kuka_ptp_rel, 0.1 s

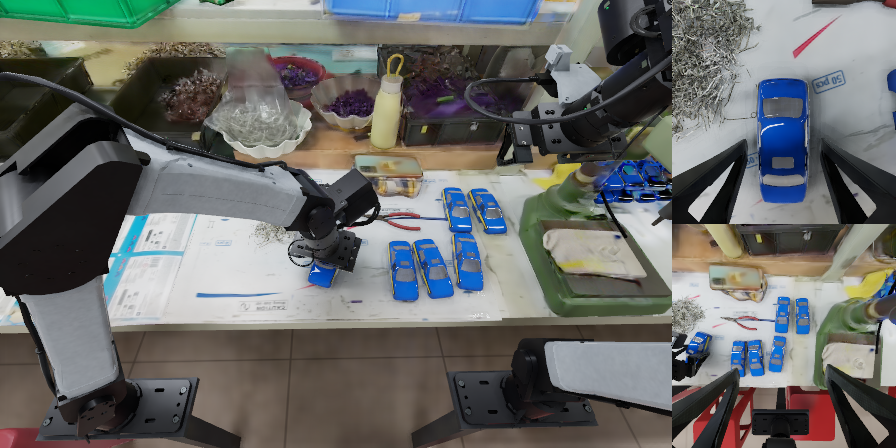R joints -2 71 84 -76 -2 -4, 269 -314 264, 45 2 -89, 5 -100 0, 93. L joints -55 112 73 -35 -12 -35, 260 -9 22, 32 -10 -94, -32 -95 -1, 77. Camera -92 -7 552, 63 -3 -77, -2 -100 2

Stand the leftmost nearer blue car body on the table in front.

R: GRIP(92.0)
L: PTP_REL {A1 0.01, A2 0.19, A3 0.12, A4 -0.09, A5 0.04, A6 -0.01}
L: GRIP(77.3)
